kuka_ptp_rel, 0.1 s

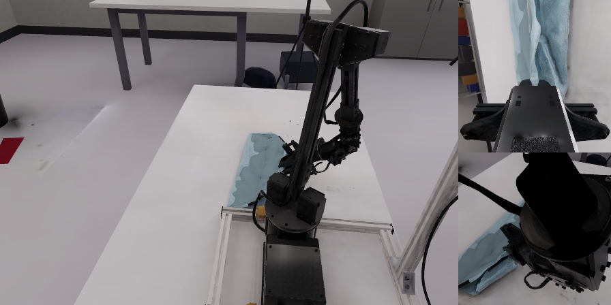R joints -36 11 56 60 62 -73, 195 4 52, 25 73 -63, -10 -63 -77, 9. Camera -418 64 524, 80 9 -59, 12 -99 0

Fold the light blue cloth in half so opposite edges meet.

PTP_REL {A1 -0.27, A2 0.79, A3 -0.13, A4 0.13, A5 -0.26, A6 -0.70}
GRIP(0.0)
